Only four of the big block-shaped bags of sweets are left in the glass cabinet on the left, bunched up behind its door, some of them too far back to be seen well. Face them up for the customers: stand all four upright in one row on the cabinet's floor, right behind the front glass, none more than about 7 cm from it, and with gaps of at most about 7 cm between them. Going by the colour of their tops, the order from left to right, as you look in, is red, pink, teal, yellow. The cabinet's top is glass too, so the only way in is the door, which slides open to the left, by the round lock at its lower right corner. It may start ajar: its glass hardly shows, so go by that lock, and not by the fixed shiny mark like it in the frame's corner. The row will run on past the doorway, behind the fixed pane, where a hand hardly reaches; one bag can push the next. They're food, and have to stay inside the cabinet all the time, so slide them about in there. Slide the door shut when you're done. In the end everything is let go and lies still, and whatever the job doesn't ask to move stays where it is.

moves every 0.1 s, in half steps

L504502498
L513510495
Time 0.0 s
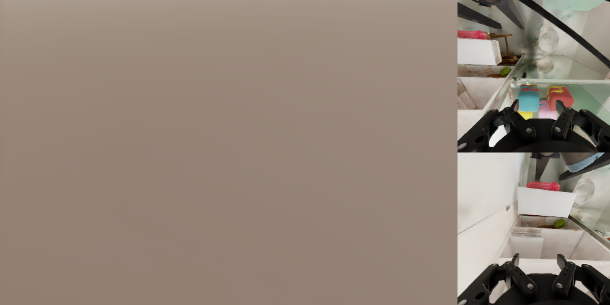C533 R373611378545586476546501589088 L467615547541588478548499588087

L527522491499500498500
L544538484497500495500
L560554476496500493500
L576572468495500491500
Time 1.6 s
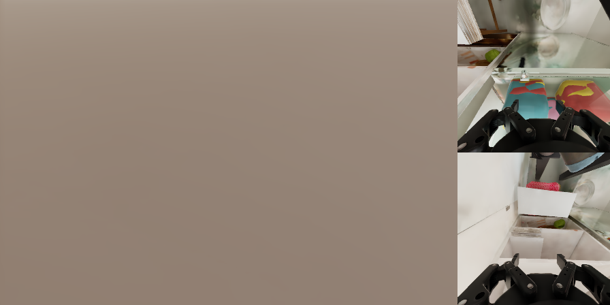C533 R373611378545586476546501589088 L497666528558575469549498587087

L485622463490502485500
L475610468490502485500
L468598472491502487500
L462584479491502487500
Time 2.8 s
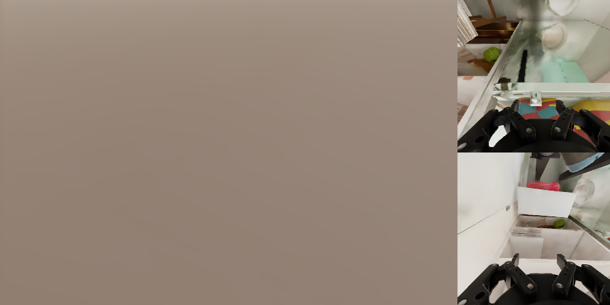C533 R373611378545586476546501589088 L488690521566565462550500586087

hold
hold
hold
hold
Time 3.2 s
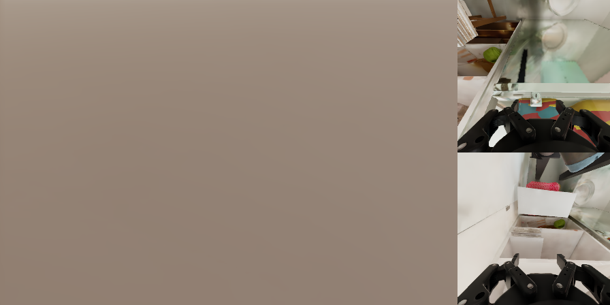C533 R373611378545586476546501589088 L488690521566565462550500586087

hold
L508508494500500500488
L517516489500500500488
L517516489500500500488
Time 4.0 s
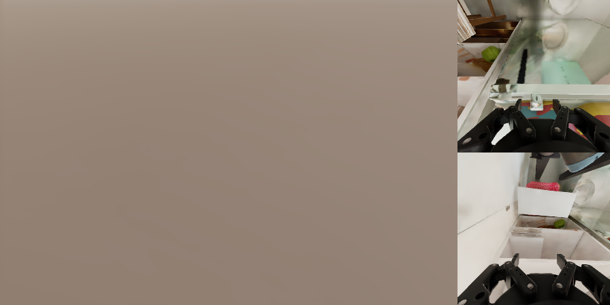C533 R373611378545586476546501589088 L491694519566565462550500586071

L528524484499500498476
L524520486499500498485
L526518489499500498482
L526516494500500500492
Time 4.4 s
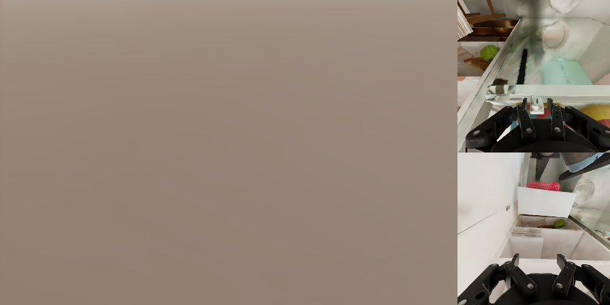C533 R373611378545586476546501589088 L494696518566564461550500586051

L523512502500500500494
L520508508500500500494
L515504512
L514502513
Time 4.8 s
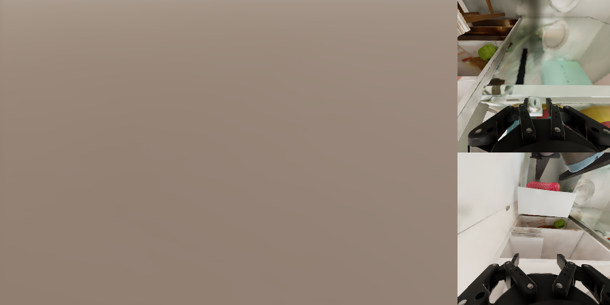C533 R373611378545586476546501589088 L496697518566564461550500586045

L515500521
L520500530
L524500537
L525500541
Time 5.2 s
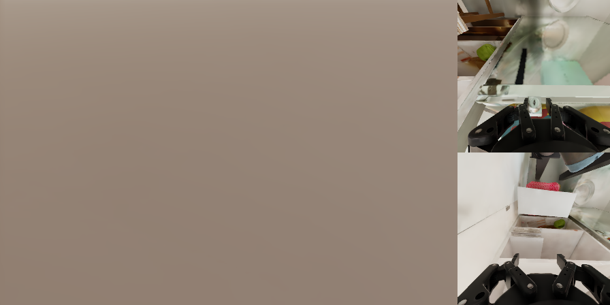C533 R373611378545586476546501589088 L498698521566564461551501586045

L526498543
L527498545
L527498545
L527498545
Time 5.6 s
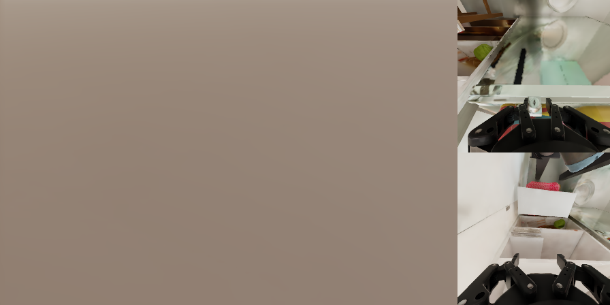C533 R373611378545586476546501589088 L500698526566564461551501586045

L528498546
L527498545
L527498545
L527500545
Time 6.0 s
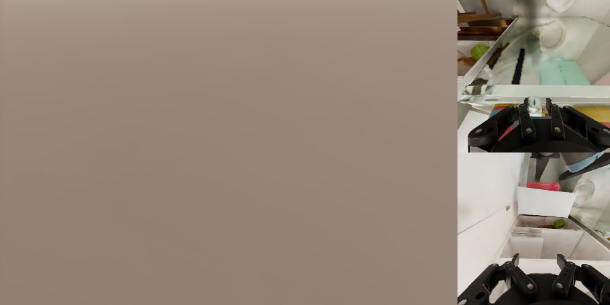C533 R373611378545586476546501589088 L503698531566565461551501586045

L527500545
L527500545
L527500545
L527498545
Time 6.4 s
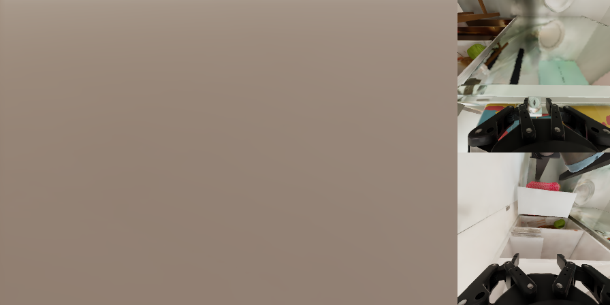C533 R373611378545586476546501589088 L506698536566564461551501586045

L528498546
L525498541
L525498541
L525498541
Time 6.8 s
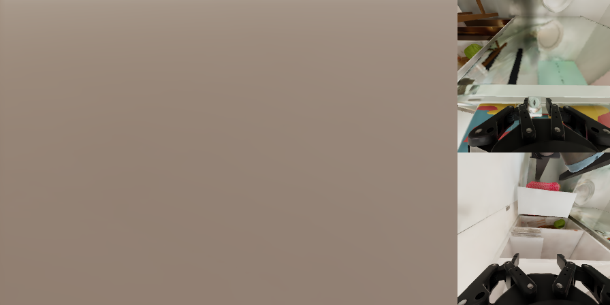C533 R373611378545586476546501589088 L509698541566564461551501586045

L526498543
L527498545
L528498546
L528498546
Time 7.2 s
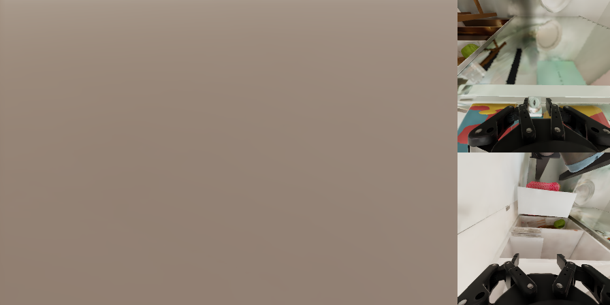C533 R373611378545586476546501589088 L512698546566564461550501586045

L528498546
L525498541
L525498541
L525500541
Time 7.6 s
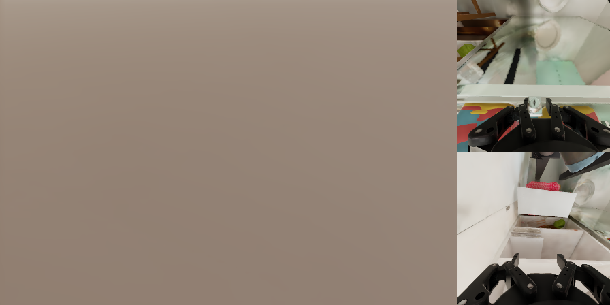C533 R373611378545586476546501589088 L515698551566564461550501586045

L526500543
L527500545
L528498546
L528498546
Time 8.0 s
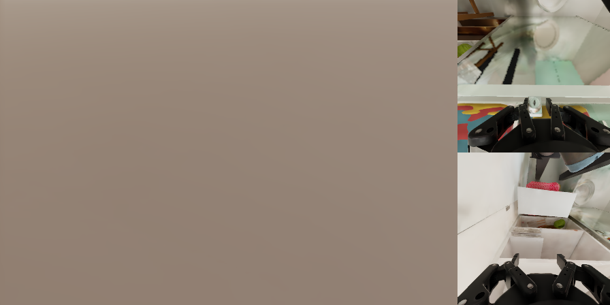C533 R373611378545586476546501589088 L518698556566564461550501586045

L528498546
L525498541
L525498541
L525498541
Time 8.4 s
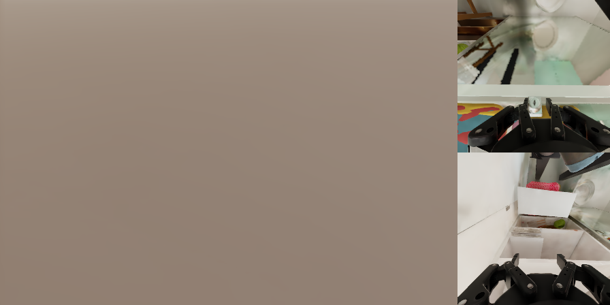C533 R373611378545586476546501589088 L521698560566564461550501586045

L526498543
L527498545
L527498545
L528498546
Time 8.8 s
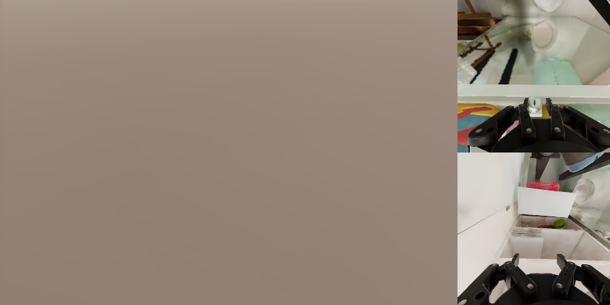C533 R373611378545586476546501589088 L524698565566564461550501586045

L528498546
L525498541
L524498542
L524498542
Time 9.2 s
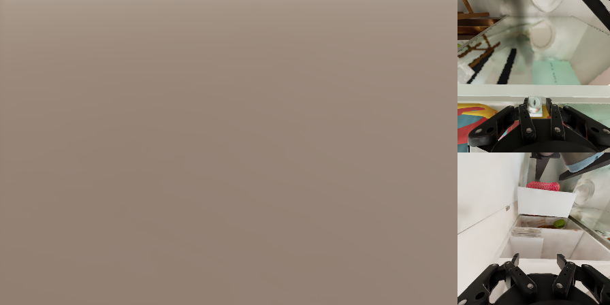C533 R373611378545586476546501589088 L527698570566564461550501586045

L524498544
L527498545
L528498546
L528498546
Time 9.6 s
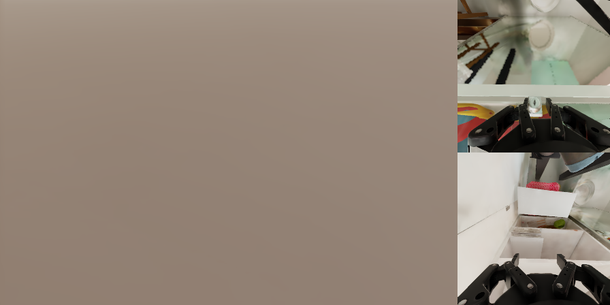C533 R373611378545586476546501589088 L529698575566564461550501586045

L528498546
L521500537
L521500537
L521500537
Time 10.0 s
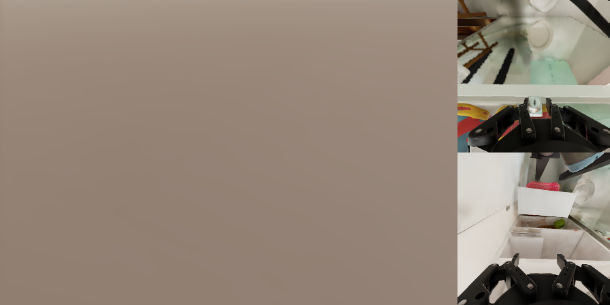C533 R373611378545586476546501589088 L532698580566564461550501586045

L523500540
L521498537
L519498533
L517498529
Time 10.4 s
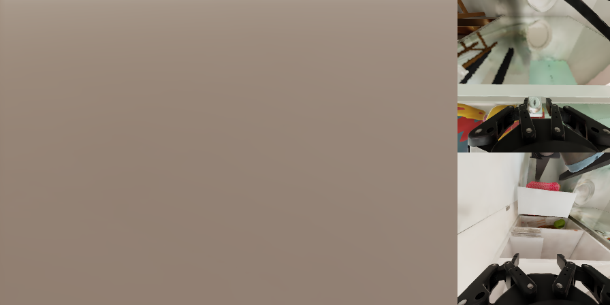C533 R373611378545586476546501589088 L534698584566564461550501586045

L495484530
L475468531
L458454528504502498500
L446442525506502499500
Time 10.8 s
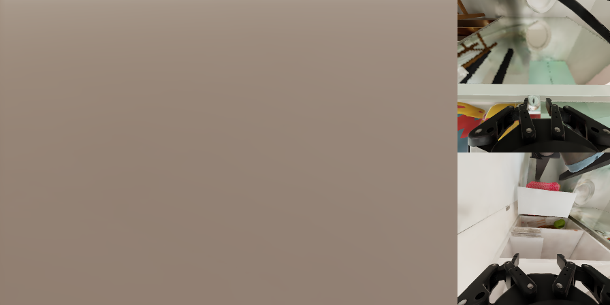C533 R373611378545586476546501589088 L533695587566565461551500586045

L446442505513508498500
L450444490519512497500
L451444469528520497500
L453442452537526497500
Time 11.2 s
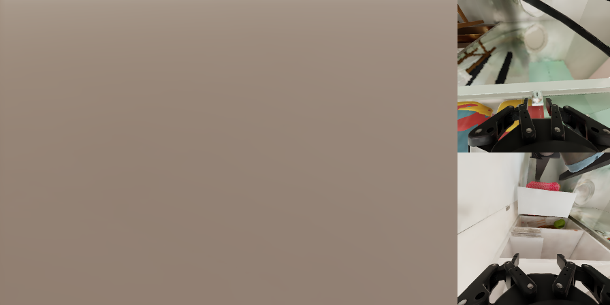C533 R373611378545586476546501589088 L526688586565567463554494584045

L451440440543530496500
L449438432547532496500
L448436428549534495500
L447434426550534497500
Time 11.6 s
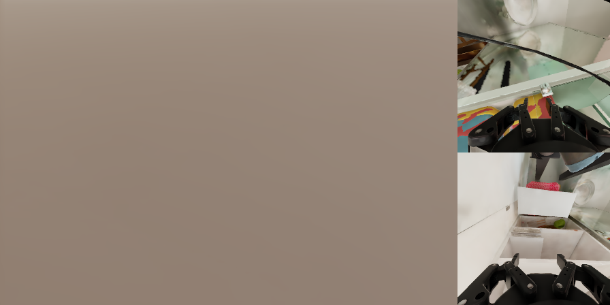C533 R373611378545586476546501589088 L521681578561572468564478573045

L447434426552536496500
L448434425552536496500
L448434425552536496500
L448434425551536494500
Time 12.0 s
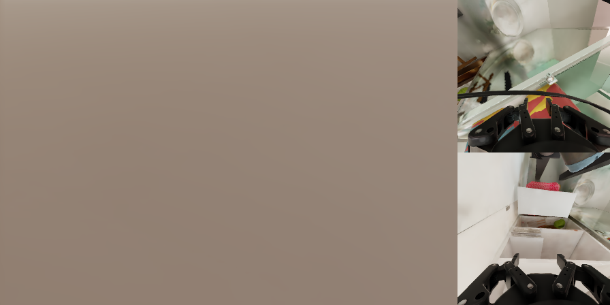C533 R373611378545586476546501589088 L515674569558577475574463557045

L447436426549534495500
L448436428549534495500
L454444436545530495500
L460450444538526496500
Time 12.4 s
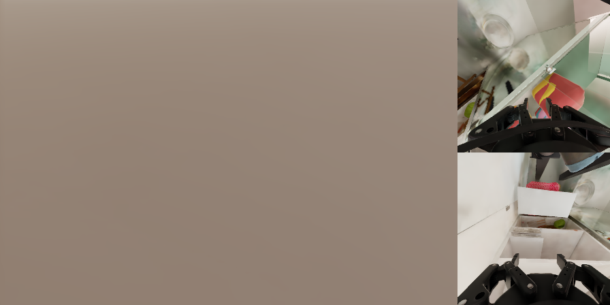C533 R373611378545586476546501589088 L509666561557580483579452537045

L471464461528518497500
L481476476517512498500
L489486488511506499500
L493492495504504500500
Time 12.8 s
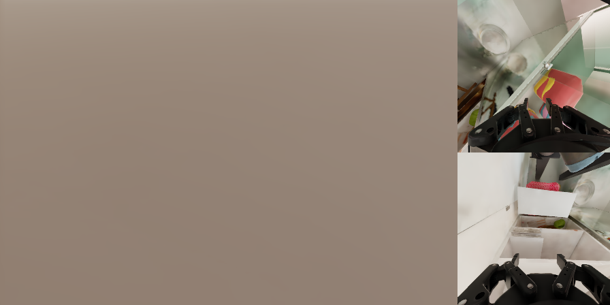C533 R373611378545586476546501589088 L506663557557581487581448528045

L496496497
hold
hold
hold
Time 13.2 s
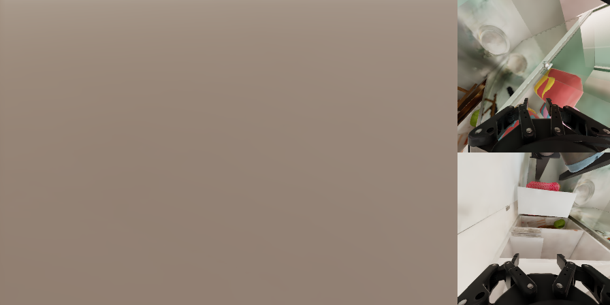C533 R373611378545586476546501589088 L506663557556581487581448527045

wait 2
L510498497504504500500
L531490486513514500500
L561480469529528499500
L595468449544544498500
L622458427559560497500
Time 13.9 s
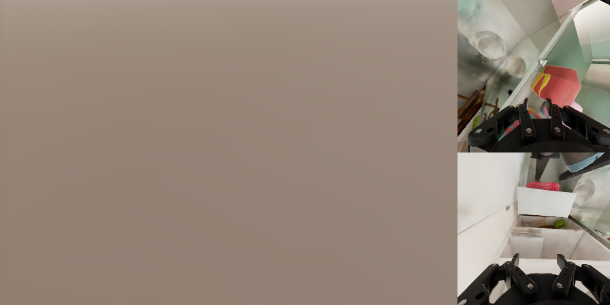C533 R373611378545586476546501589088 L512660554556582489583446513045

L638450409569570499500
L642448396573576499500
L633448392572574499500
L615454399565566500500
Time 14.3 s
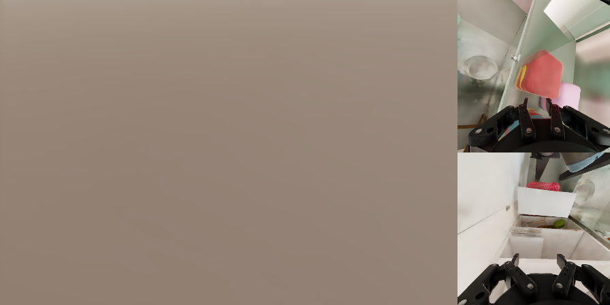C533 R373611378545586476546501589088 L528654542554584497580447472045

L587464420550552501500
L558476446534534501500
L535486467521520501500
L519494484509510500500
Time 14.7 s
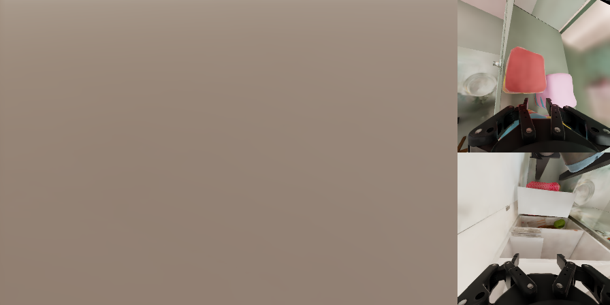C533 R373611378545586476546501589088 L536651534554584502574454451045

L509498491504506500500
L505500497
hold
hold
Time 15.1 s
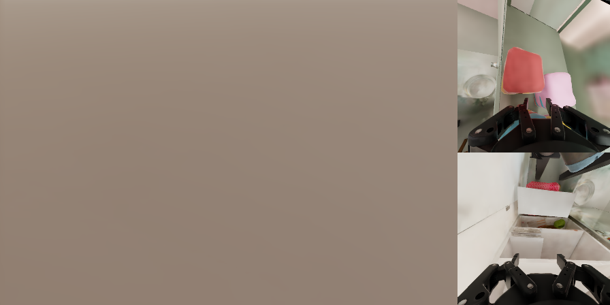C533 R373611378545586476546501589088 L537650534554584502573455449045

hold
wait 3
L500512500
L500524500
L500534500500498500500
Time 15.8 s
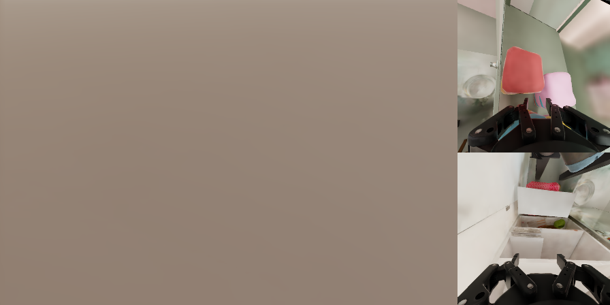C533 R373611378545586476546501589088 L537651534554584502573455448045

L498544501
L498542501
L500544500
L499546498500498500500
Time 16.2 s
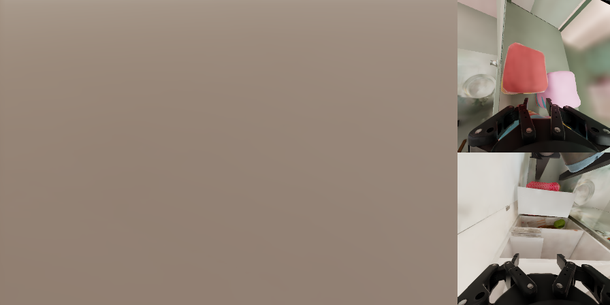C533 R373611378545586476546501589088 L537656534554584502573455449045

L499548498
L499550498500496500500
L499552498
L500552500
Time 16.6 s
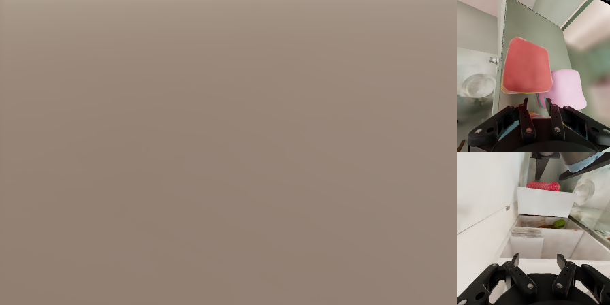C533 R373611378545586476546501589088 L537662534554584502574454450045

L501548502
L502546504
L504536507
L505530511
